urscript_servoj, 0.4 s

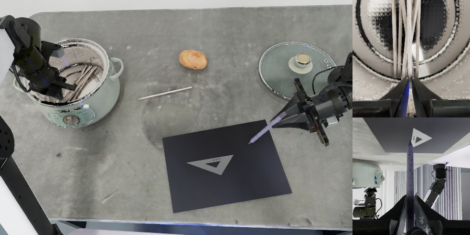R joints -2 118 88 -88 -60 56, 319 -162 138, -22 88 -42, -97 -24 1, 9. L joints 14 117 103 -71 1 30, 400 401 97, 4 -2 -100, -28 -96 1, 3. Camera -3 6 720, 49 9 -87, 7 -100 -7
servoj([-0.0358, 2.0591, 1.5291, -1.5434, -1.0524, 0.9815]) # right
rq_move(229) # right
servoj([0.2385, 2.0491, 1.7973, -1.2412, 0.0164, 0.5224]) # left
rq_move(245) # left

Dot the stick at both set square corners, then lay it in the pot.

rq_move(255) # right
servoj([0.2356, 2.0542, 1.7969, -1.2421, 0.0065, 0.5203]) # left
rq_move(255) # left
